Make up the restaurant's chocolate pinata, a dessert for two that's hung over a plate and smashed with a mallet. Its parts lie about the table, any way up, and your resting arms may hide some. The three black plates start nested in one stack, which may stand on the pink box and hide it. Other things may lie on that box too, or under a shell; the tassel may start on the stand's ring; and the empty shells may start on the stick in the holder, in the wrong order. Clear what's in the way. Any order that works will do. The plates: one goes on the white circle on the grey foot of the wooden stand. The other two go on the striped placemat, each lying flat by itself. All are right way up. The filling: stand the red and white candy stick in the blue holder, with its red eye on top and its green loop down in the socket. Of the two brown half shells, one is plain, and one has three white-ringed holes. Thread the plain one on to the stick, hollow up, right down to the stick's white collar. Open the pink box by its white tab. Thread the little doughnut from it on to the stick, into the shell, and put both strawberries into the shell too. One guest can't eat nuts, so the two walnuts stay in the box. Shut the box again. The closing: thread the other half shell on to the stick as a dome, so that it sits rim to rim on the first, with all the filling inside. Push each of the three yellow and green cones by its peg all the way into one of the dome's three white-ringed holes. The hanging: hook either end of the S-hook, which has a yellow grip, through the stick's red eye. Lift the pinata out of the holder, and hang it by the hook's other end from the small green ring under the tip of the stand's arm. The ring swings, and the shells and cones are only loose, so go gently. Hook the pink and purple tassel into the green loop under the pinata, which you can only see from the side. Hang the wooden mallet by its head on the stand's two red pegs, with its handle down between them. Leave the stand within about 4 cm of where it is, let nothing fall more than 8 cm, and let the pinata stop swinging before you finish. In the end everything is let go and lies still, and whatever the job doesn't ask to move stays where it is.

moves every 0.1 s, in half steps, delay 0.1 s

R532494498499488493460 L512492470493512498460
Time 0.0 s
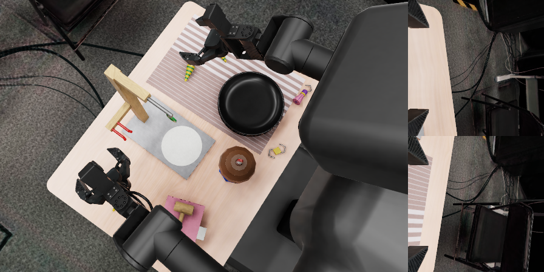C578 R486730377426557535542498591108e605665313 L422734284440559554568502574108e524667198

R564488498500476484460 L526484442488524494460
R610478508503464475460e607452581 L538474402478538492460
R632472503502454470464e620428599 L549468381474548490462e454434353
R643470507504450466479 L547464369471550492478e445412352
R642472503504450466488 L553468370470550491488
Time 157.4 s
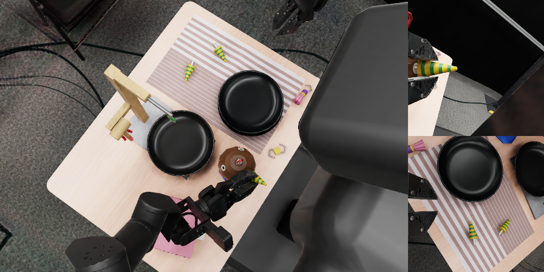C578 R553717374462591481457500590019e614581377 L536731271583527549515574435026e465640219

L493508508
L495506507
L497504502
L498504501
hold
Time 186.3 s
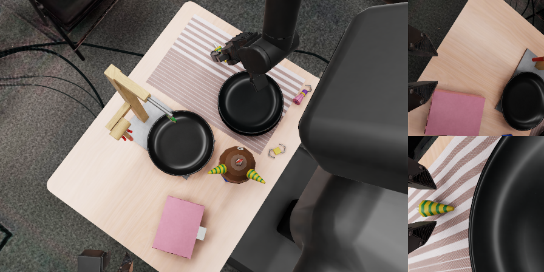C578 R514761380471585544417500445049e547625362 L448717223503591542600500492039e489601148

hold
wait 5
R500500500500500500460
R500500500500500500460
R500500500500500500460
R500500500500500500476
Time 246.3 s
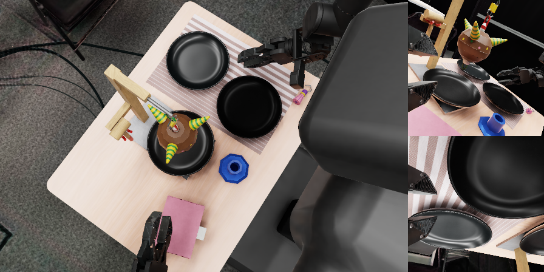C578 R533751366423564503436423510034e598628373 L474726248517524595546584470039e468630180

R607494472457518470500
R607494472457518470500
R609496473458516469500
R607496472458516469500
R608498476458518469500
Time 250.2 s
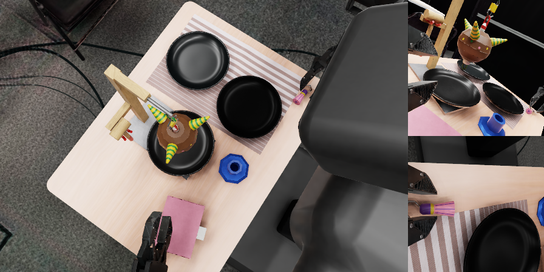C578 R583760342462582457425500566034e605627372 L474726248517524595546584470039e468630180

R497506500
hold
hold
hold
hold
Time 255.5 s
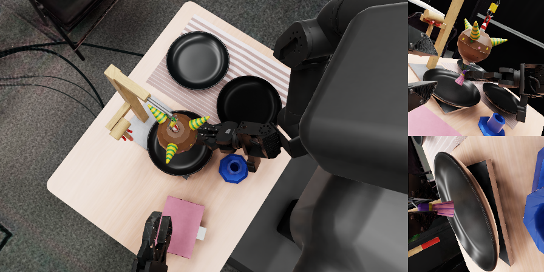C578 R488746306416549523456464418017e564658337 L474726248517524595546584470039e468630180

Re514504502
R505504513
R508506517
R505504513
R505504513
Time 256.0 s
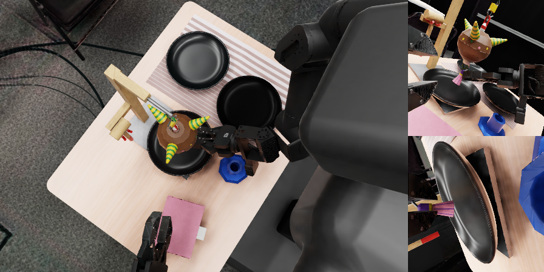C578 R486745303415548522457463418017e565659335 L474726248517524595546584470039e468630180

R505504513
R503502508502502503490
R503500500504502505490
R500498490502500506490
R497496487e520510490
R497498490e519508495
R501502502
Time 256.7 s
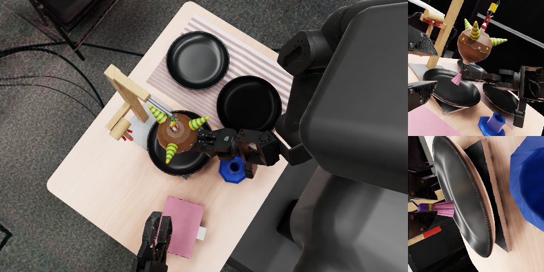C578 R485744301413544522459462417017e567661332 L474726248517524595546584470039e468630180

R502504506
R502504506
R502502506
R502502503
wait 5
R497498500
R496498495
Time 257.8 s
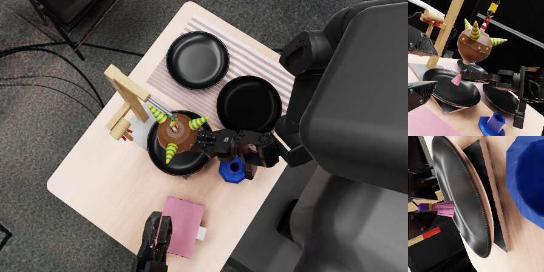C578 R486745301414545524458463417017e568661332 L474726248517524595546584470039e468630180

R493498488
R488496479
R489498476
R490500477e512508486
R491500479e515508486
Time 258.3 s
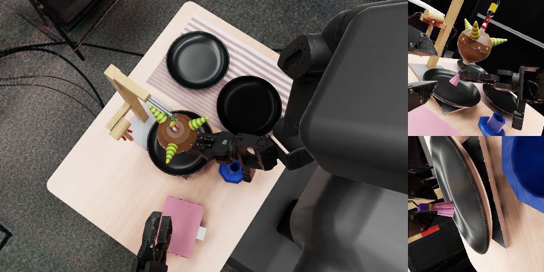C578 R484745298414544524458463417017e567661330 L474726248517524595546584470039e468630180

R494502489
R499504498
R501502502515500493490
R502502503529500485490
R497496502533498484490
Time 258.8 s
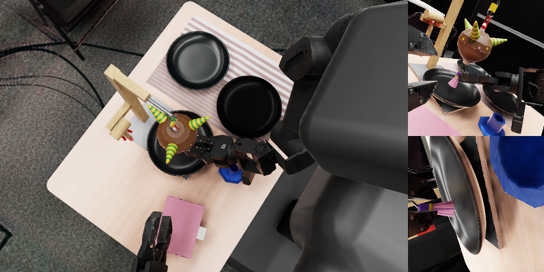C578 R484746298416547529455472415017e568662328 L474726248517524595546584470039e468630180

R496494501532496485490e481492505
R496494495518496494490e497498502
R500498503
R503502508
R502500506
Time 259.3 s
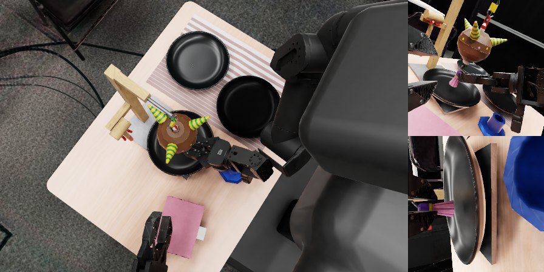C578 R484746298419547535455490411017e564661329 L474726248517524595546584470039e468630180

R502500506
R502500506
R502500506
R502502506
R502502503
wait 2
R503506500
R504512502
R502510499
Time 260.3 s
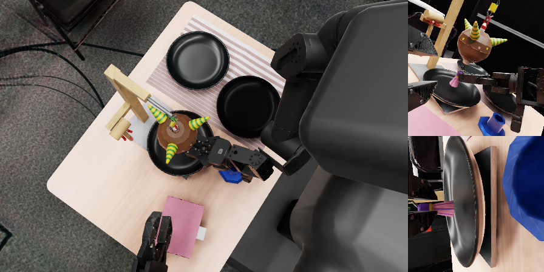C578 R484746299419547536455490411017e564661329 L474726248517524595546584470039e468630180

R499504496
R497498492
R497498492
R497498492
R497498492
R497498492
R497498492
R497498492497500500526
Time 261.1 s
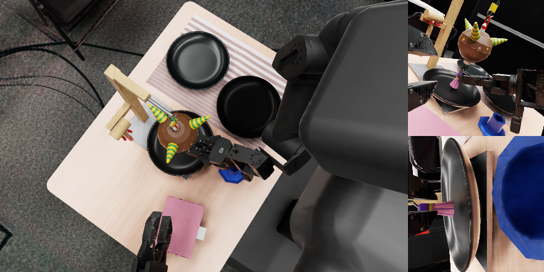C578 R485747300420547536455491411017e565661329 L474726248517524595546584470039e468630180

R497498492497500500526
R498498494500500500522
R498498497500500500508
R496498495
R496498495
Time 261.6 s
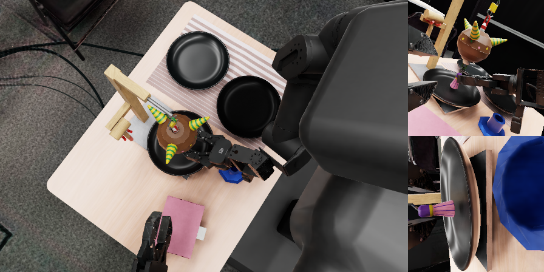C578 R485747299420548536454490411041e565661329 L474726248517524595546584470039e468630180

R498498494
R498498494
R499498496
R498498497
hold
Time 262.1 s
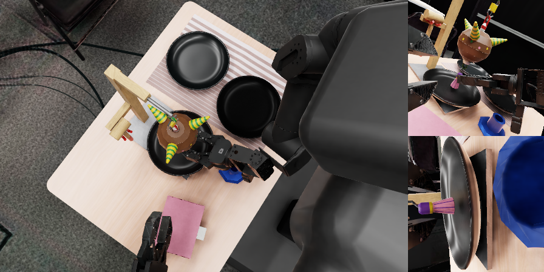C578 R485747299420548536455490411041e565661329 L474726248517524595546584470039e468630180

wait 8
R512494493
R524486489
R542478482
R554476488
R565480508502494499500e537494544
R569480520502488499500e545488561
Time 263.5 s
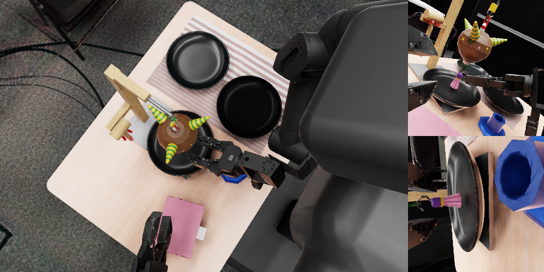C578 R492741293419547534456489411041e566660332 L474726248517524595546584470039e468630180

R583488557503480498500
R588486571503470498500
R591490591505468496500
R585486586503468498500
R564492569503478498500
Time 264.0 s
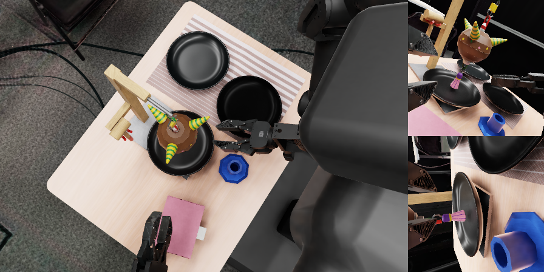C578 R511736303413547513480489403041e576652352 L474726248517524595546584470039e468630180

R543496552503488498500
R520496525
R512502519
R507502512
R507502512
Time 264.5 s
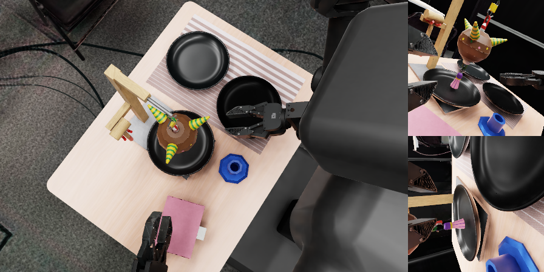C578 R517735310412547505488490401041e580645360 L474726248517524595546584470039e468630180

R509502511
R507502512
R507502512
R507504512
R509504511
R507504512
R507504512
R507504512
R507504512
R507504512
R507502509
R505502506
R502500503
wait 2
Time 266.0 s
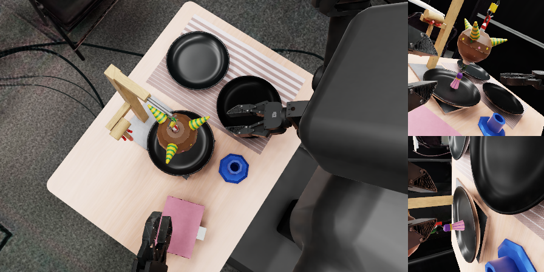C578 R518735311412548506488490401041e581645361 L474726248517524595546584470039e468630180

hold
hold
hold
hold
hold
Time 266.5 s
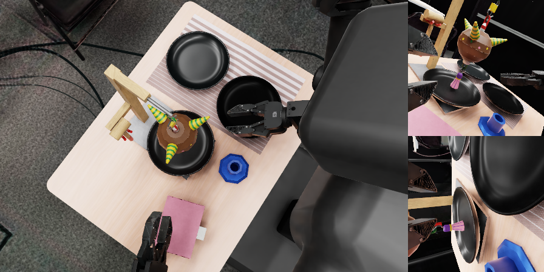C578 R518735311412548506488490401041e581645361 L474726248517524595546584470039e468630180

hold
hold
hold
hold
hold
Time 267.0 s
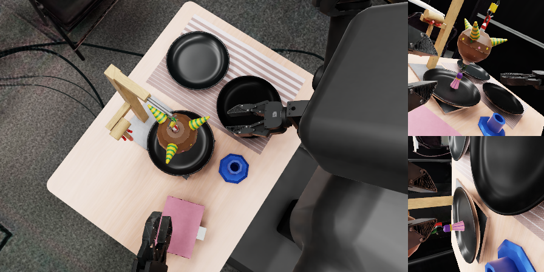C578 R518735311412548506488490401041e581645361 L474726248517524595546584470039e468630180

done
